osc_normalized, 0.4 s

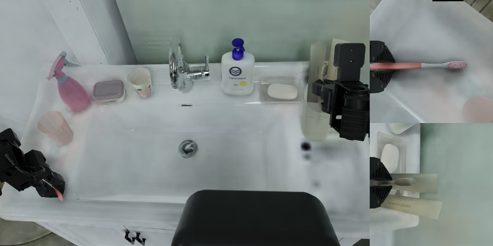R 558 -208 147, 75 5 -66, 4 -100 -3, 9. L 300 511 20, 0 0 -100, 62 -79 -1, 11. Camera -2 6 879, 51 16 -84, 8 -99 -13

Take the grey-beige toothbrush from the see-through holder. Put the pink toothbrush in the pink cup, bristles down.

[-0.002, -0.017, 0.403, 0.043, -0.260, -0.014, 1.00, 0.085, -0.015, 0.322, -0.280, -0.216, 0.398, 1.00]
